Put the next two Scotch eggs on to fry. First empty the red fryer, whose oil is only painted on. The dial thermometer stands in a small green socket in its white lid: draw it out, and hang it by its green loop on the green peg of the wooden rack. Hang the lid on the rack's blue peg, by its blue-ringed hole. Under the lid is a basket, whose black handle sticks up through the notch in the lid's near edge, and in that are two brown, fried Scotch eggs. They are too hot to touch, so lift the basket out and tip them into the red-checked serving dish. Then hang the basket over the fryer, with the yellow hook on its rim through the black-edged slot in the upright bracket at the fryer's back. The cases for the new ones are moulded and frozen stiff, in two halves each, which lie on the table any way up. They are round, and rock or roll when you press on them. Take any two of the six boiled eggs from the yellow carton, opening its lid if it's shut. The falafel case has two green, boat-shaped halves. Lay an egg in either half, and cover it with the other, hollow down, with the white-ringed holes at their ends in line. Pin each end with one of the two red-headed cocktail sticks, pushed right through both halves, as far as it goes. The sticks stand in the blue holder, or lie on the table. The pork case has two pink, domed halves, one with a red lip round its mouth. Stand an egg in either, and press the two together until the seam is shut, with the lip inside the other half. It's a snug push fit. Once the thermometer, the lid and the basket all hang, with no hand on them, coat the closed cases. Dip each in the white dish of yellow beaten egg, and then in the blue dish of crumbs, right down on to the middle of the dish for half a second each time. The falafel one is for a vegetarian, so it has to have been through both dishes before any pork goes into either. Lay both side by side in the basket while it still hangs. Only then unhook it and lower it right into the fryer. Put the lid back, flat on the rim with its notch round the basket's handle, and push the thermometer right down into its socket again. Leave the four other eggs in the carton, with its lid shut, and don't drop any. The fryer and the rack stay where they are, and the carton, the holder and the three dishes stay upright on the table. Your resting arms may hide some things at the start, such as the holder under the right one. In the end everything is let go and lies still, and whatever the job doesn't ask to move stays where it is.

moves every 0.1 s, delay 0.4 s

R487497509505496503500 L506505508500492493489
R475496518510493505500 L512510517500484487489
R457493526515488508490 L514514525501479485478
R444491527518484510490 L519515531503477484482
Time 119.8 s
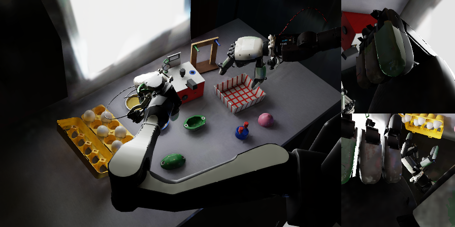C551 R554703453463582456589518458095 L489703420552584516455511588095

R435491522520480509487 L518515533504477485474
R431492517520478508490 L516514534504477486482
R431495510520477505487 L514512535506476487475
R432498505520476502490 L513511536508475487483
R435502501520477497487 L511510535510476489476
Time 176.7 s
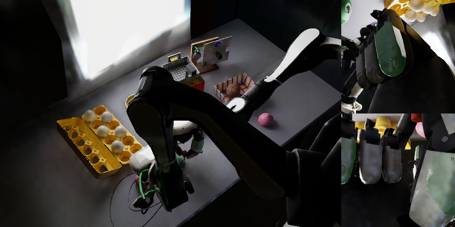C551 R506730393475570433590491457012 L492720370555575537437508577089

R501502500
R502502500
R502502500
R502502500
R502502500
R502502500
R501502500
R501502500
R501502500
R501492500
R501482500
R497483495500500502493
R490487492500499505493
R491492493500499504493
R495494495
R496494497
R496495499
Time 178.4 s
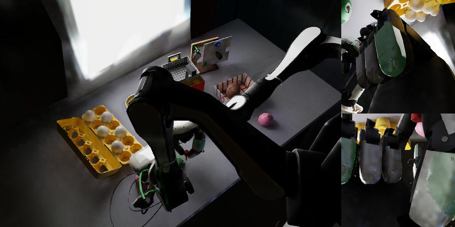C551 R507728392476570433589490456012 L492720370555575537437508577089

R496495499
R497494499
R497494498
R496494499
R496495500
R496495500
R496494499
R497494499
R497494499
R497495499
R496495500
R496495500
R497495499
R497494499
R497494499
R496495500
R496495500
R496494500
R497494499
R496494499
R496495499
R496492500
R496488499
R495489498501499503493
R493491496501499504493
R495494496501499503493
R496494497
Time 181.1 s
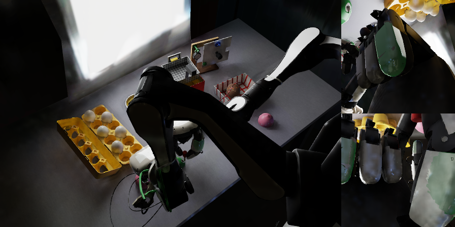C551 R506727391476569432589489457012 L492720370555575537437508577089

R497494498
R497494498
R497494498
R497495499
R497495499
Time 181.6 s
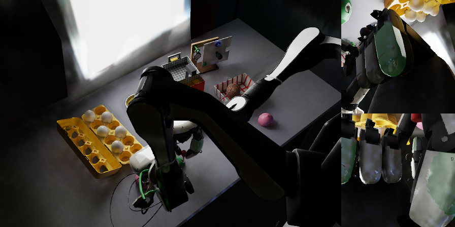C551 R506726390475569432590491457012 L492720370555575537437508577089

R497494499
R497494499
R497494499
R497494499
R497494499
R497496499
R498497499
R499498500
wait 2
R499502501
R499506502501501500493
R500508502
R501509499
R501509500
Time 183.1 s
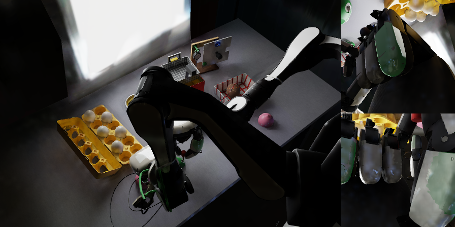C551 R505725390474569433590492458012 L492720370555575537437508577089

R501509501
R502509501
R503510501
R502507500
R501505500
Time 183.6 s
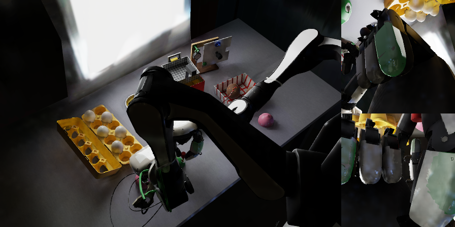C551 R505728390473570433590494457011 L492720370555575537437508577089

R501503500
R501502500
R501502500
R501502500
R501502500
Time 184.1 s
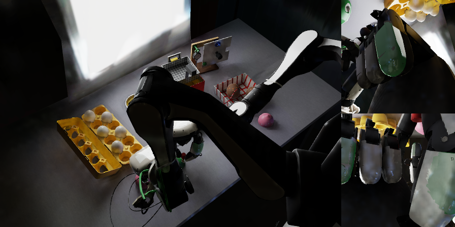C551 R505730390473569433590494457011 L492720370555575537437508577089

R501502500
R500502500
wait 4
R500500500500500499529
R500500500500500499529
R502488506500500500521 L488502503499506507500
R503474513500500501513 L475504505499512514500
R516471522500504503509 L463503508500516520493
R527474529499507505507 L457502510500518523493
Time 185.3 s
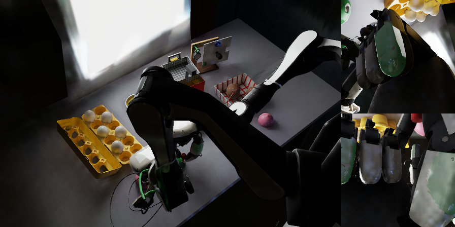C551 R506731390474569433590492457020 L492720370555575537437508577089

R545487533498511505505 L457501511500518523491
R556496537498514505500 L456499512500518523492
R563500539498515503500 L458497512500517523489
R564501539498516503500 L458495513500517523492
R563500539499516503500 L468495511500513518493
